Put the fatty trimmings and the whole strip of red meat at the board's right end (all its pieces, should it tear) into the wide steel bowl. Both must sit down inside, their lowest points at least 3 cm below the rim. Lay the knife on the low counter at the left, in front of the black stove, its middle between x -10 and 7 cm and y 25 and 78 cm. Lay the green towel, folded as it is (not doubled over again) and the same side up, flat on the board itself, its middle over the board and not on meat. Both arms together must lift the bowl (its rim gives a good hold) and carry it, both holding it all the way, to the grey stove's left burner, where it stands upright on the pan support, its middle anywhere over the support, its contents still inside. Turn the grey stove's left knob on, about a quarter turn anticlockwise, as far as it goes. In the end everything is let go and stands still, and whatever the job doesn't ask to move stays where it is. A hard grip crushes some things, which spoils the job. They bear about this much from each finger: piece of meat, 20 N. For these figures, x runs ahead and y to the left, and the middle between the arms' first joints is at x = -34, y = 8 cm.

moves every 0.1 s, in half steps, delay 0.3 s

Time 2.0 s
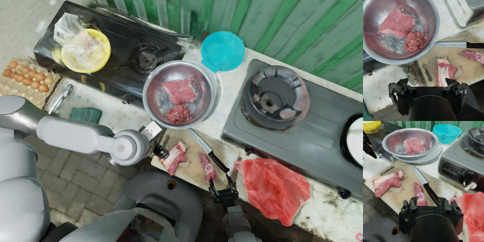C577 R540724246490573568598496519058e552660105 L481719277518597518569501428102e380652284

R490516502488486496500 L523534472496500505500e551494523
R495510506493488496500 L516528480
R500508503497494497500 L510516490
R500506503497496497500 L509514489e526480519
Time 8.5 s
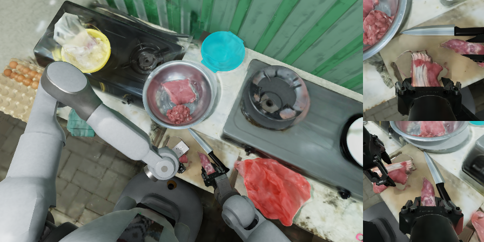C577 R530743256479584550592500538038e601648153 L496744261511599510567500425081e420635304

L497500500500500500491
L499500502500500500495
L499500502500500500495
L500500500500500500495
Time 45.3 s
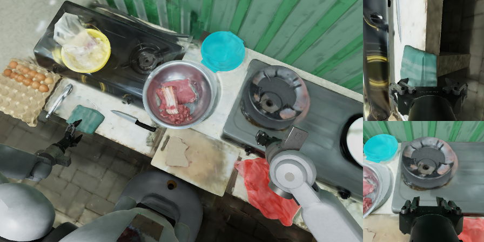C577 R579693281519589542591500458046e611615171 L374780304524567570478574437101e352638263

L500500500500500500500
L500500500
hold
L501504498
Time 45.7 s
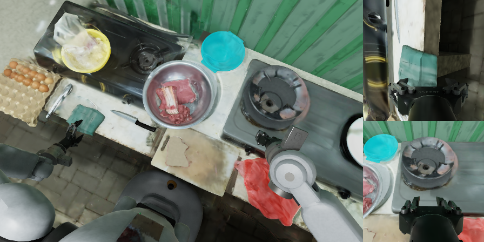C577 R579693281519589542591500458046e611615171 L374781304524566571478575438102e353640263

L501504498
L501504498
L501504498
hold
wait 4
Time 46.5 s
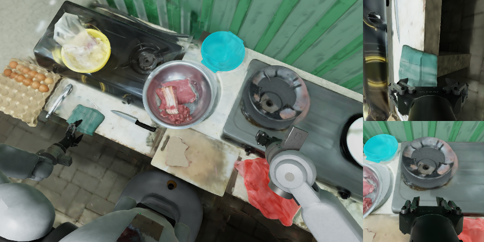C577 R579693281519589542591500458046e611615171 L374781305524566571478575437102e353640263

hold
L501504498
L503506497498502499500
L504506501
L503504505
L505504507
L505502507
L506502508
L508502509
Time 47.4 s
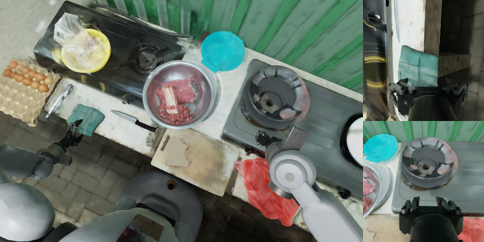C577 R579693281519589542591500458046e611615171 L374782305525567570478575437102e353640263

L506502508
L506502508
L506502508
L505502509
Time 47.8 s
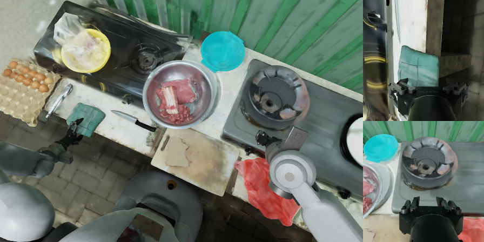C577 R579693281519589542591500458046e611615171 L375782307525567570478575437102e353640263

L503480505
L503458500
L500466500
L502486501
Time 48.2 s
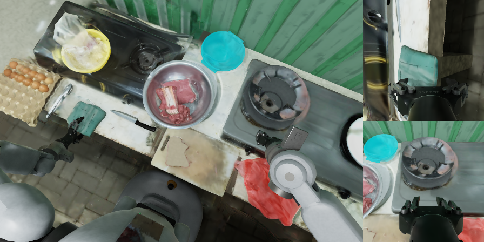C577 R579693281519589542591500458046e611615171 L376782309525567570478574437102e353639263

L503496503
L499496504
L497496503
L497496503
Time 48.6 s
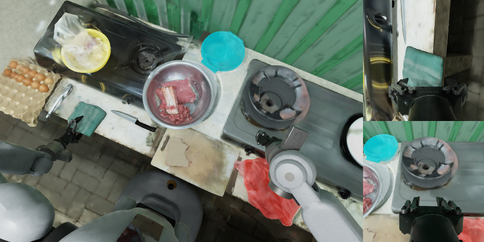C577 R579693281519589542591500458046e611615171 L376777308525567570478574436102e352635263

L497496503
L497496503
L497498503
hold
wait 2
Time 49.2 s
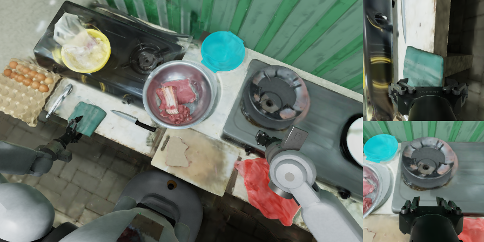C577 R579693281519589542591500458046e611615171 L376777308525567570477574437102e352635263

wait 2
L492494491512502494494
L484490482524504489494
L474502466524506489488
L472502474526506490488
L473504486528506492488
L476506491528506492488
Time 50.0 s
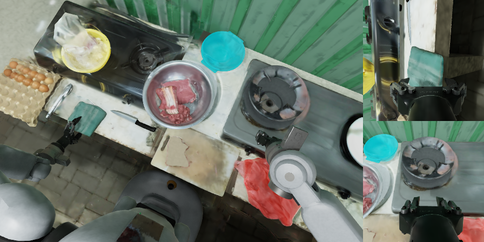C577 R579693281519589542591500458046e611615171 L375775307531556577481583448096e353642261

L477506499528506492488e522582438
L478504505529506490488e528586425
L478498505518502497488
L485494506505500504488
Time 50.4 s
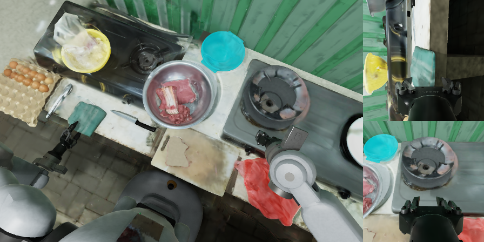C577 R579693281519589542591500458046e611615171 L372774305537538585487592464082e357656256

L490484502500500503488
L498486493500500500488
L499486492500500500488e480482484
L498488490498500499488e477480481
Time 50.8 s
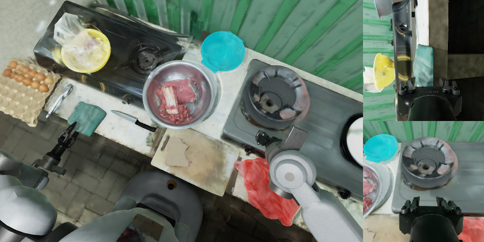C577 R579693281519589542591500458046e611615171 L369774305540526588489597476064e360666247

L489484494500498500488
L498488493500500500488
L498498493498500499488
L498510493498500499488e495504478
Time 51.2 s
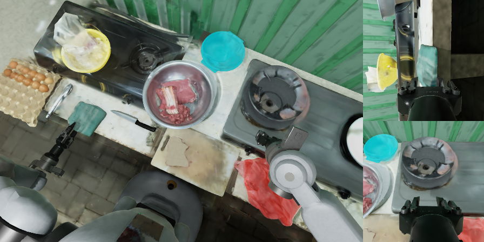C577 R579693281519589542591500458046e611615171 L369771304541525588490597477048e356662245

L498510496499500502488e495504478
L494504498499498502488
L498500499500500500488
L498502496500500500488
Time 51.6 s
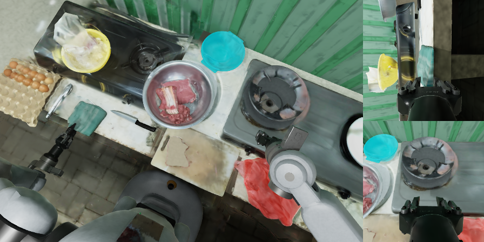C577 R579693281519589542591500458046e611615171 L369770304541525587490597477032e355661244

L498502496498500499488
L501502496498500499490
L500502497500500500492
L498502499500500500493
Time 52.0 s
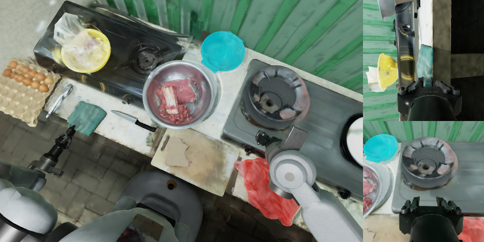C577 R579693281519589542591500458046e611615171 L369770304541525588489597477019e355662243

L500502500500500500495
L501500498500500500495
L503478503503500500504
L503454505506500499500
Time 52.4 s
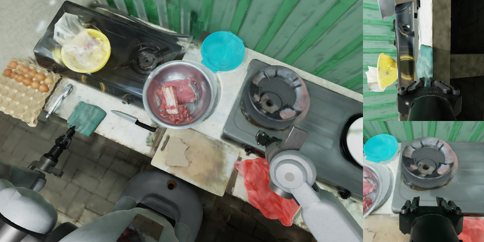C577 R579693281519589542591500458046e611615171 L369771303541526588490597477013e355661243

L506440512
L513442513504502498500
L528432520503506497500e468436508
L535424526501508498500e467422509
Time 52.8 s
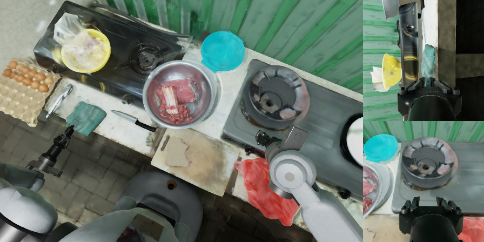C577 R579693281519589542591500458046e611615171 L369765304541524588489597479013e353657245

L532412534504506498500
L538416529503508497500
L539422524500508497500
L535426526500508497500
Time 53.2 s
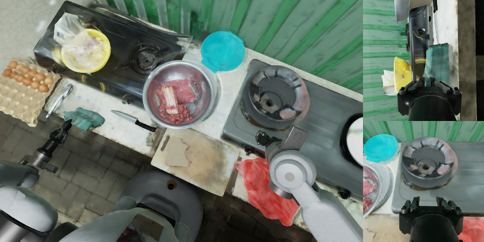C577 R579693281519589542591500458046e611615171 L374750309545522587489598481013e347643248

L524456515
L511486506
L504500501
hold
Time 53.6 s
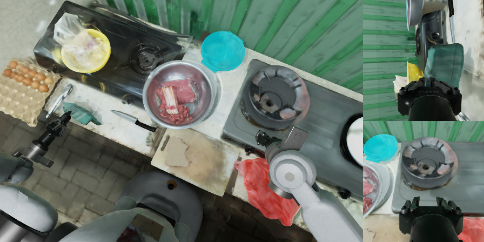C577 R579693281519589542591500458046e611615171 L380735314550521584489598482013e345629254

hold
hold
hold
hold
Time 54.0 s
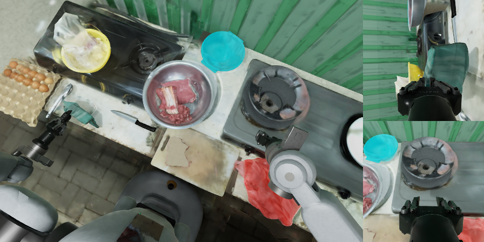C577 R579693281519589542591500458046e611615171 L381734314550521584489598482013e345627255

hold
hold
hold
hold
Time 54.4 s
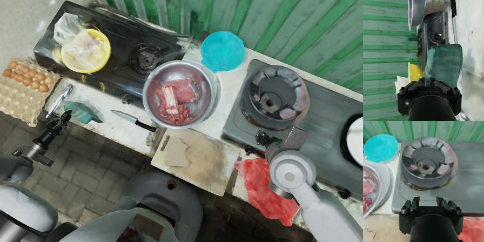C577 R579693281519589542591500458046e611615171 L381734314550521584489598482013e345628255

hold
hold
hold
hold
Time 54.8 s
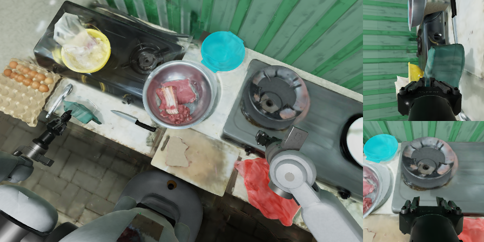C577 R579693281519589542591500458046e611615171 L381734314550521584489598482013e345628255

hold
hold
hold
hold
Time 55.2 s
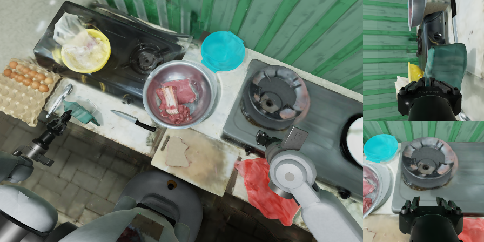C577 R579693281519589542591500458046e611615171 L381734314550521584489598482013e345628255

hold
hold
hold
hold
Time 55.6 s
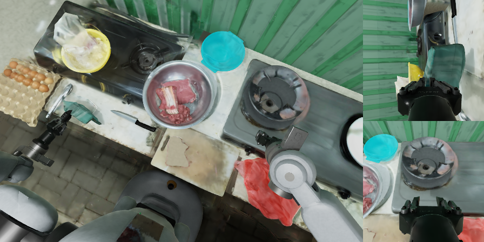C577 R579693281519589542591500458046e611615171 L381734314550521584489598482013e345628255

hold
hold
hold
hold
